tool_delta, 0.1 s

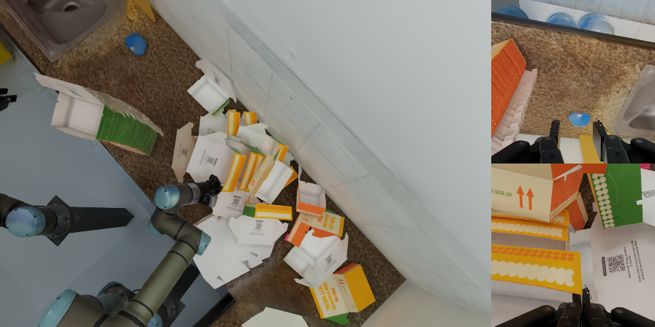R -101 1325 91, 54 83 15, -28 34 -90, 2. L -797 1044 386, 31 86 40, -79 0 62, 36. Camera 1495, 0 99 14, 100 0 0

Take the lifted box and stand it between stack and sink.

R492473462508493500498 L476461478504497503499
